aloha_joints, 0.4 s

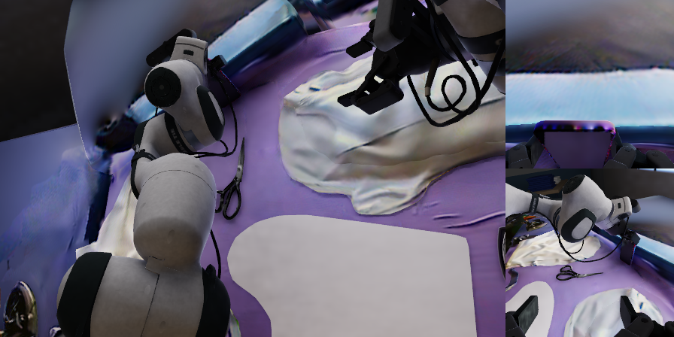R joints -49 27 55 -113 54 125 -109, 623 -95 312, 10 89 -44, 97 -18 -13, 89. L joints -40 67 48 -81 -47 163 -8, 854 308 119, 59 28 -76, 40 -92 -3, 74. Camera 262 -246 893, 34 45 -83, 1 -88 -47
[-0.698, 1.177, 0.846, -1.415, -0.828, 2.850, -0.146, 0.82, -0.853, 0.469, 0.961, -1.968, 0.944, 2.187, -1.898, 1.00]

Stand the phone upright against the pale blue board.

[-0.691, 1.178, 0.838, -1.409, -0.828, 2.852, -0.145, 0.37, -0.853, 0.469, 0.961, -1.968, 0.944, 2.187, -1.898, 1.00]
